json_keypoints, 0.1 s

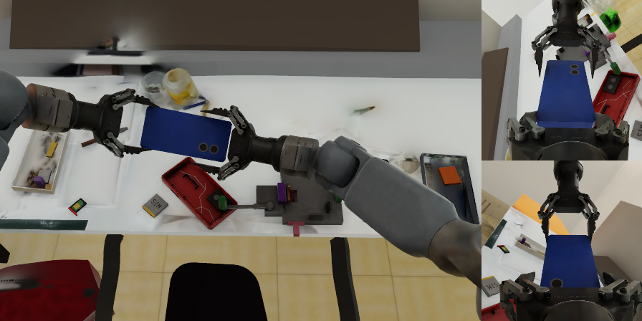R 686 109 164, 34 92 -19, 80 -17 58, 101. L 695 192 181, 29 -71 -64, -80 18 -57, 84. Camera 113 15 965, 54 0 -84, 1 -100 0
{"right": {"points": [644.7, -1.5, 187.6, 637.6, 119.4, 129.6, 733.7, 98.3, 199.2]}, "left": {"points": [659.4, 277.6, 257.7, 653.0, 201.4, 151.7, 736.1, 182.4, 211.3]}}

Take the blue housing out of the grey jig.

{"right": {"points": [649.2, 7.5, 185.1, 642.9, 128.4, 127.6, 738.4, 107.0, 196.7]}, "left": {"points": [659.5, 277.7, 257.7, 669.4, 197.6, 163.5, 719.8, 186.1, 199.7]}}
